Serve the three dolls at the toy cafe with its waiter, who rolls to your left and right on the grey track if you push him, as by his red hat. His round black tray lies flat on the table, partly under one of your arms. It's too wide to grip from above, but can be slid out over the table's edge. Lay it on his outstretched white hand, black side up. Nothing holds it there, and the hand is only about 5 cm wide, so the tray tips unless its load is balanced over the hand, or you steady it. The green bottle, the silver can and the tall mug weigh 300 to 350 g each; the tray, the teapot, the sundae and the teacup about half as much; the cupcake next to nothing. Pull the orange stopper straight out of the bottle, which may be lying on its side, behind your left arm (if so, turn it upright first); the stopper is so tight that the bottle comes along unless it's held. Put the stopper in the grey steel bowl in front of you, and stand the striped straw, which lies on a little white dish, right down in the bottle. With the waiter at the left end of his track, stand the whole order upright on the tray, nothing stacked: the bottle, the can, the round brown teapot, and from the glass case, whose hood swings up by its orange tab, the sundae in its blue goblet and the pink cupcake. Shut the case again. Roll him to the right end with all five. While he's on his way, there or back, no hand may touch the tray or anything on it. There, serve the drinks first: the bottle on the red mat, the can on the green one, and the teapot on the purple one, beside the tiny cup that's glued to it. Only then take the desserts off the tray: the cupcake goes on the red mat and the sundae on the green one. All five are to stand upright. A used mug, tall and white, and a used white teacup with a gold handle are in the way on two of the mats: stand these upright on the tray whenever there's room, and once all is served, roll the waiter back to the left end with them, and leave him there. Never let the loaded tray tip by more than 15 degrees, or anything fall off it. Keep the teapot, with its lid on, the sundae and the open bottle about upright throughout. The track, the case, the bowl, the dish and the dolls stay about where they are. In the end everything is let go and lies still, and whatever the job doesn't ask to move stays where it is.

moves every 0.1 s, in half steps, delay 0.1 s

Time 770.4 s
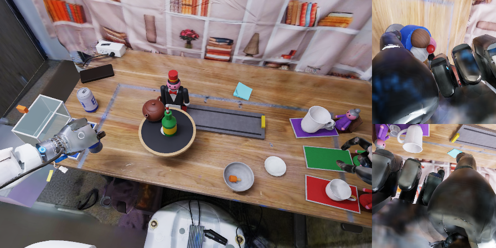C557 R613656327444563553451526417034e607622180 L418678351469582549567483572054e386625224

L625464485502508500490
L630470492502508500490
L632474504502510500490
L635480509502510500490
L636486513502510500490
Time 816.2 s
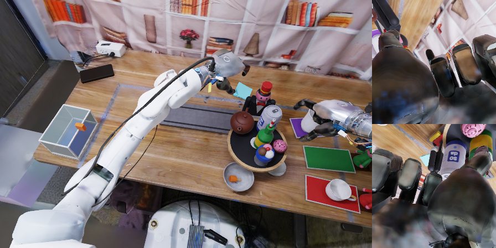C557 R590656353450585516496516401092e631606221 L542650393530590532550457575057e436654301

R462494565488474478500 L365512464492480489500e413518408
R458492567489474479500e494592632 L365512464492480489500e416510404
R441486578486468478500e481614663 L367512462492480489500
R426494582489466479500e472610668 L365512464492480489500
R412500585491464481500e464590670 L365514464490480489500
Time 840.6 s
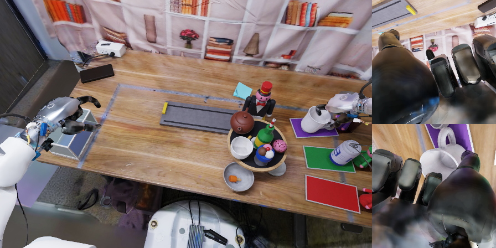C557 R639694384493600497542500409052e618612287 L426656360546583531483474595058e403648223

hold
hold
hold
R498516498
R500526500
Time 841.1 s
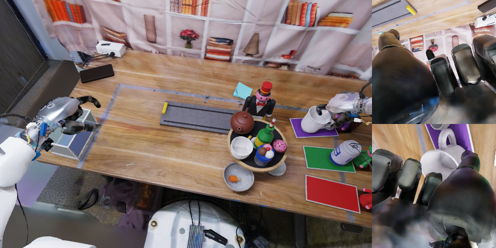C557 R640694384493600497542500409052e618612287 L426656360546583531483474595058e403648223

R502532498
R502524498
R502518502
R502516502
R502516502
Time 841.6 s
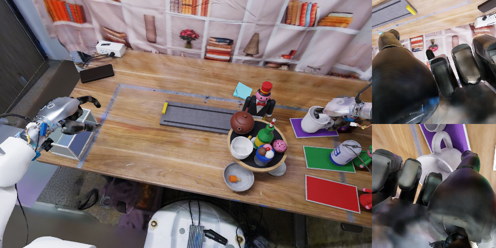C557 R640700384493600497542500409052e616612290 L426656360546583531483474595058e403648223

R502514502
R502514500
R502508500
R502504500
hold
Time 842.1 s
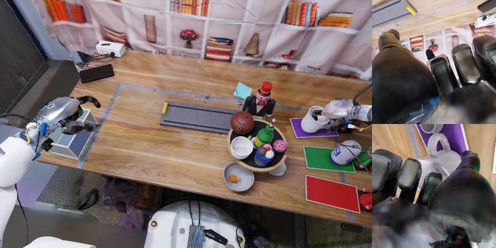C557 R640702384493600497542500409052e614612292 L426656360546583531483474595058e403648223

hold
hold
R502500502500500500460
R500500500500500500460
R500498500500500500476
R500498500500500500490
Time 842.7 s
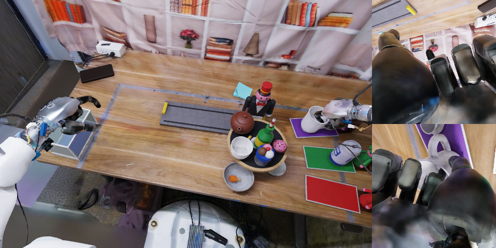C557 R640703384493600497542500409007e614612292 L426656360546583531483474595058e403648223

hold
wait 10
R498478500
R498456500
R475432494
R449420488
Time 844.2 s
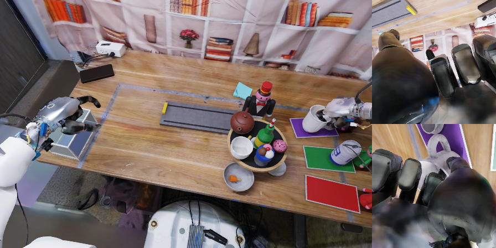C557 R639698383493600495541498409003e617613287 L426656360546583531483474595058e403648223

R425418473
R420422466
R414428465e527520415
R413432463e528502423
R408444458
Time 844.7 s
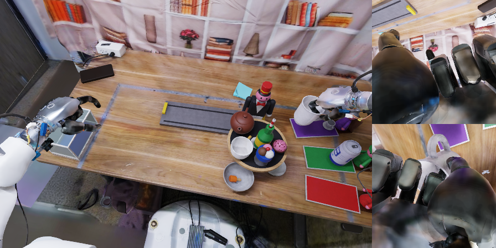C557 R620677377492600497541501409003e624622267 L426656360546583531483474595058e403648223

R400452455
R390456456
R388464457
R390474458
R393478460
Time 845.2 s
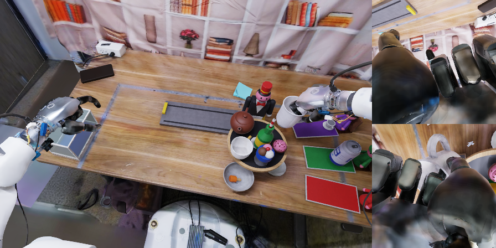C557 R595667367493600496541499409003e627623255 L426656360546583531483474595058e403648223

R425500471
R453520483
R483520493
R490504498
R494496501
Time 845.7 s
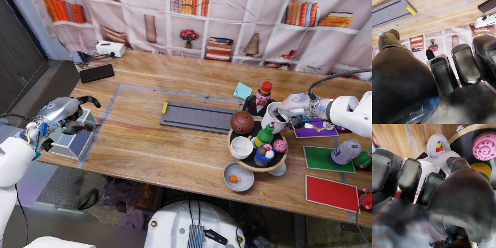C557 R583668362494600496542499409003e626627252 L426656360546583531483474595058e403648223

R494496503
R494496503
R496496501
R496498501
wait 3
R500506500
R500514500
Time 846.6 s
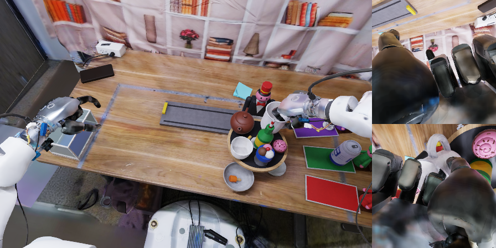C557 R582668362493600497542500409003e626627252 L426656360546583531483474595058e403648223

R500518498
R500520498
R500520498500500502500
R502520498
R504514497
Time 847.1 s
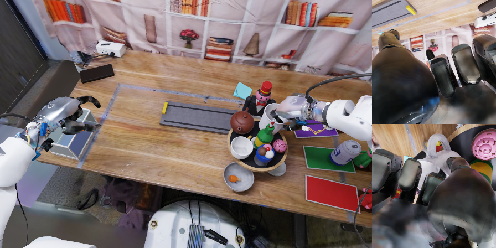C557 R581671362493600498542501409003e626628251 L426656360546583531483474595058e403648223

R504506499
R502504500
R502504500
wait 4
R502502500500500500540
R502502500500500500540
R500502498498500500534
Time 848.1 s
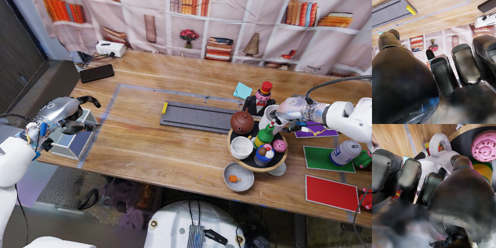C557 R582672362492600498542501409026e626628250 L426656360546583531483474595058e403648223

R498500498500500500517
R498500500500500500508
hold
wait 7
R500478500
R500456500
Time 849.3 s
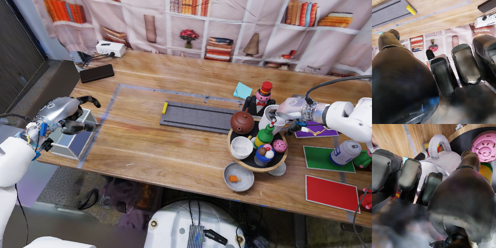C557 R582672362492600497542501409051e626628251 L426656360546583531483474595058e403648223

R503426504502500502500
R503410504503502504500
R498394502505510519500
R490386498508516537500
R489394494508522549500
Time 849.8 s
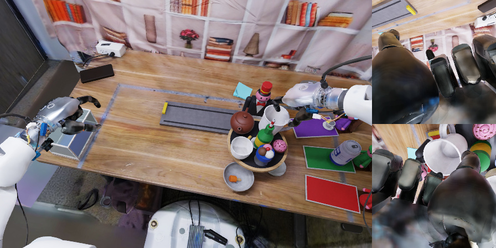C557 R579652361480598498539506408051e627625251 L426656360546583531483474595058e403648223

R484406488507526556500
R482442487505526560500
R479470485507526560500
R479520481506526562500e442592416
R475548480506524562500e426594404
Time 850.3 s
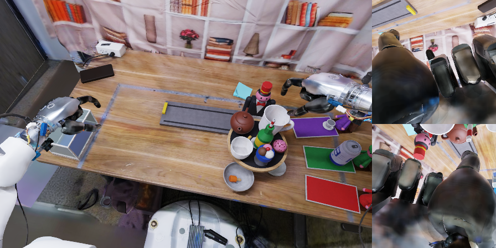C557 R573636359436576513510525404051e621637239 L426656360546583531483474595058e403648223

R478574477501522557500
R479576479500520553500
R485568484500514536500
R493566491499508518500
R497538496499502506500
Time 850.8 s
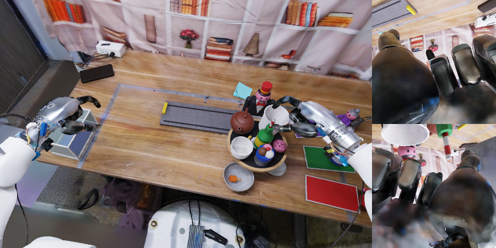C557 R568649355414543527484527405051e604654222 L426656360546583531483474595058e403648223

R500518498
R502504500
hold
hold
R502522500500500500507
R502538500500500500507
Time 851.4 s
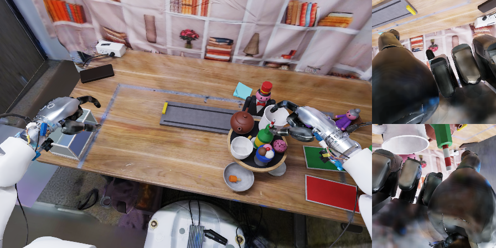C557 R568653355413542527483526405053e602655220 L426656360546583531483474595058e403648223

R502544500
R502526500
R502520500
R500520500
R500524500
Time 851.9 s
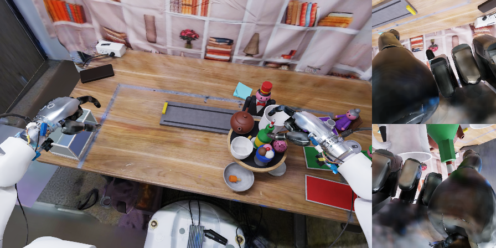C557 R568660355413542527483526405057e601656220 L426656360546583531483474595058e403648223

R500520498
R502518500
R502518500
R502520500
R500514500
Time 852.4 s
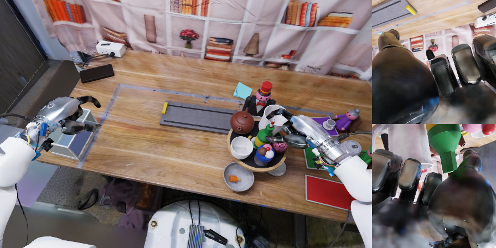C557 R568664355413542527483526405057e601656219 L426656360546583531483474595058e403648223

R500508500
hold
hold
hold
R502502500500500500460
R500500500500500500460
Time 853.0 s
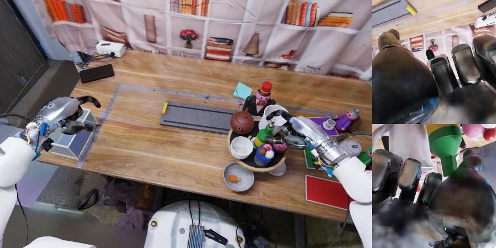C557 R568665355413542527483526405046e600657219 L426656360546583531483474595058e403648223

R500500500500500500470
R500500500500500500480
R500500500500500500480
R500500500500500500480
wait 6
R500478500
R500456500
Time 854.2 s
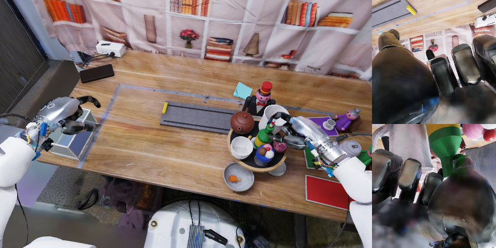C557 R568665355413542527483526405024e601656220 L426656360546583531483474595058e403648223

R500416500
R500388502
R502370502
R504364501
R529376489506510497490
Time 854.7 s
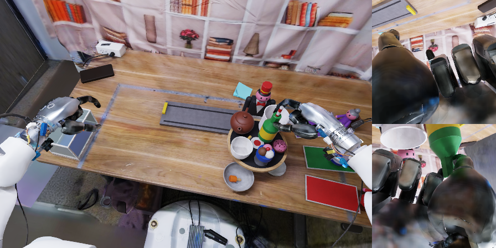C557 R568646354413541526483524404024e604654220 L426656360546583531483474595058e403648223

R553392478506518497490
R579460463504526497490
R592516455504530497490
R596560451500530500490
R590568452500528502490
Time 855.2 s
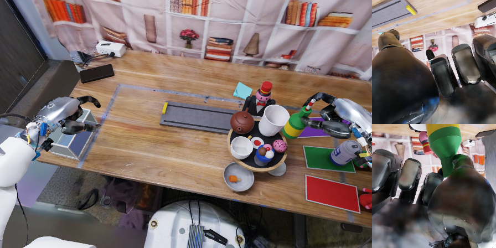C557 R584635348420542542466526410024e601653212 L426656360546583531483474595058e403648223

R588572454500528502490
R590574456498528502490e449492431
R588572454500528500490e452490441
R588574454500528500490
R586574454500528502490
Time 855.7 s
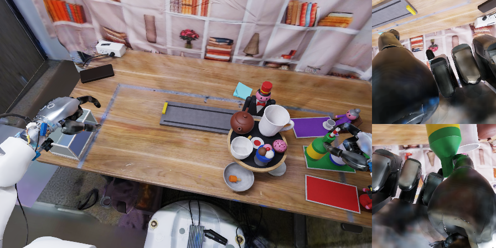C557 R606653337433542561445527421024e588653196 L426656360546583531483474595058e403648223

R588572456500528502490
R588570456500528502490
R588570456500528500490
R586570456500528500490
R586568456502528502490
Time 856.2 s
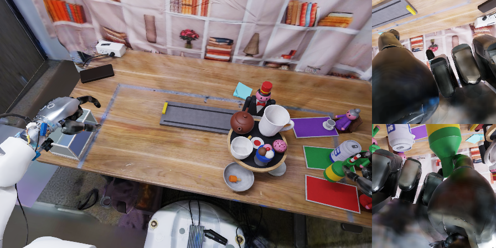C557 R628673326449543575427526436024e578654190 L426656360546583531483474595058e403648223

R583564461502526502490
R579562463502526500490
R551550478502516500490
R527544490502508502490e505504507
R510520500
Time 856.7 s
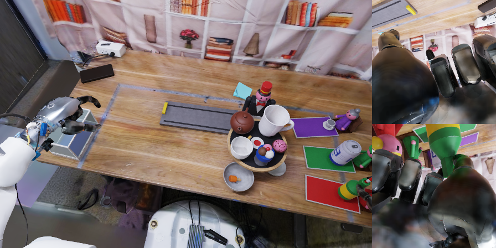C557 R645689317465543583416525452024e573656191 L426656360546583531483474595058e403648223

R501502504
R497490507
R499490506
R499490504
R501488504
R501490504
R501492504
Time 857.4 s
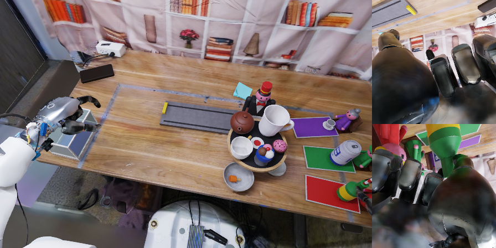C557 R645692317465542584416525452024e574656191 L426656360546583531483474595058e403648223

R500494502
hold
hold
hold
hold
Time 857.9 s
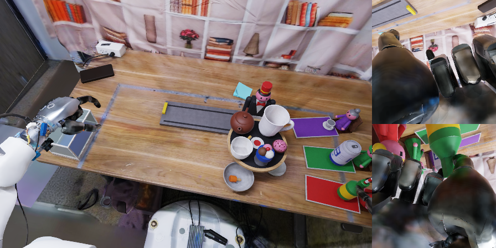C557 R645691317465542584416526452024e574656192 L426656360546583531483474595058e403648223

R500508500
R500514500
R500522500
R498524500
R496522501
R496522501
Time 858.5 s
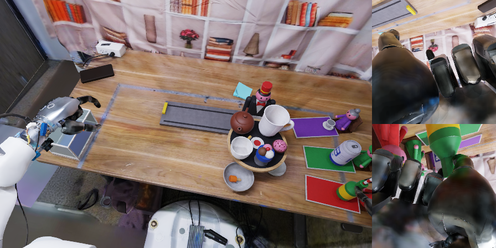C557 R645693318465541584416526452024e574656192 L426656360546583531483474595058e403648223

R496516501
R498510500
R498506500
R498506500
R498506500
R498506500
R500506500
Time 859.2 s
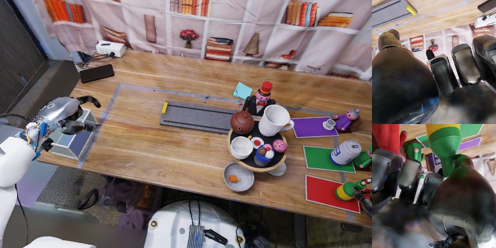C557 R645695318465542584416526452024e574656193 L426656360546583531483474595058e403648223

R500504500
hold
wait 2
R500500500500500498528
R500500500500500498528
R500498500500498500520
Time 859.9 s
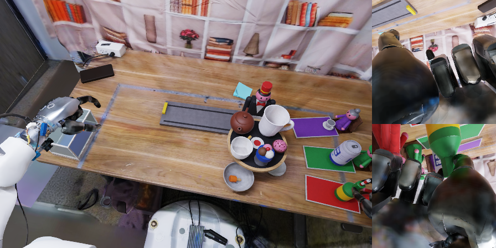C557 R645695318465542584416527452034e575656193 L426656360546583531483474595058e403648223

R500504498
R501506496
R501506496
R501504496
R502504498
R502504498
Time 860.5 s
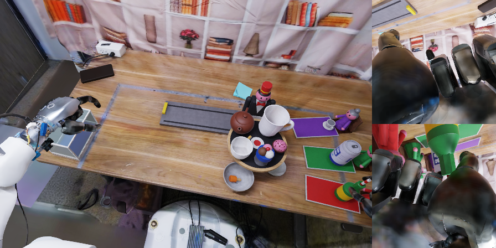C557 R645695318465542584417527452046e575656193 L426656360546583531483474595058e403648223

hold
hold
R498476500
R498454500
R497418505502498498500
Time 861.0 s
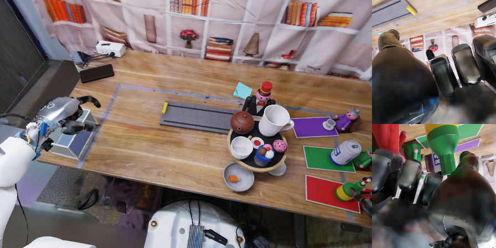C557 R645693318464542583417526451046e576656192 L426656360546583531483474595058e403648223

R493400505502496498500
R463394524505476491500
R437402540506458485500
R418416555507446479500
R410428561507440479500
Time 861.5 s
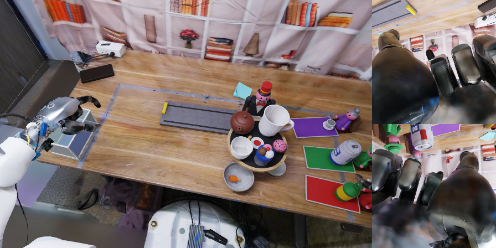C557 R635671323450543576430532436046e583652191 L426656360546583531483474595058e403648223

R407434563507438479500
R405434565506438477500
R400442570504438473500
R396448573503440469500
R390462574499444466500
